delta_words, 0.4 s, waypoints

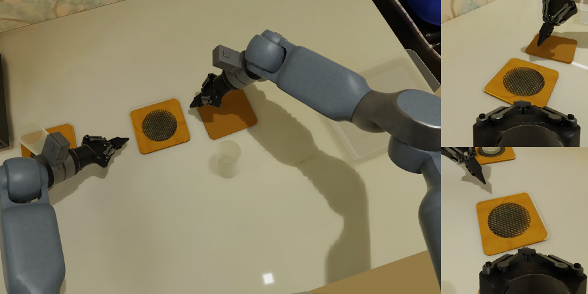R -78 920 505, -62 79 -1, -2 0 100, 0. L -250 924 405, 54 61 57, 72 0 -69, 0. Camera 976, 0 92 38, 100 0 0

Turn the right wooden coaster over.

R right 124 down 14 away 30 cw 3 tipleft 5 L right 126 down 11 away 54 tipaway 1 cw 13 tipright 1
